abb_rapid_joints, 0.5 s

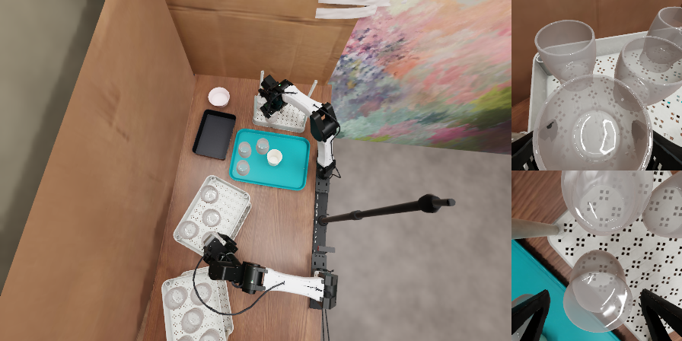R joints -44 113 94 -63 -1 1, 303 -537 123, 13 -12 -98, -69 -72 -1, 82. L joints -4 98 96 -39 26 20, 473 147 308, 64 -49 -59, -60 -80 1, 70. Camera 314 125 1310, 3 -27 -96, -99 -11 0
T_ROB_R: MoveAbsJ [-43.7,112.8,93.6,-62.9,-1.2,0.8], vmax, fine, tool0;
T_ROB_R: g_MoveTo 82.1;
T_ROB_L: MoveAbsJ [-3.5,98.3,96.1,-38.7,26.4,20.5], vmax, fine, tool0;
T_ROB_L: g_MoveTo 70.2;

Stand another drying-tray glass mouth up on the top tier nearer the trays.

T_ROB_R: MoveAbsJ [-43.5,113.5,92.6,-62.1,-0.8,0.5], vmax, fine, tool0;
T_ROB_R: g_MoveTo 67.1;
T_ROB_L: MoveAbsJ [-3.5,98.6,94.7,-39.0,25.3,21.1], vmax, fine, tool0;
T_ROB_L: g_MoveTo 51.8;
